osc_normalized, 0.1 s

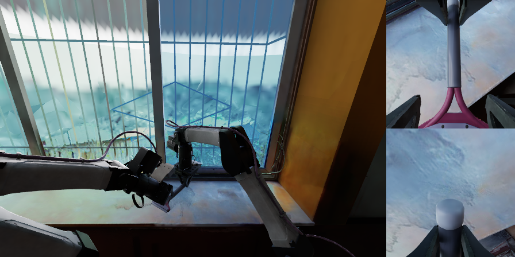R 342 20 94, -1 -1 -100, -57 -82 1, 17. L 239 94 132, 58 -40 -71, -57 -82 0, 58. Camera -254 5 552, 95 -3 -31, -2 -100 2

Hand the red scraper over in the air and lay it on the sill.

[0.000, 0.000, 0.000, 0.000, 0.000, 0.000, 1.00, 0.034, -0.026, -0.036, 0.000, 0.000, 0.000, -0.29]
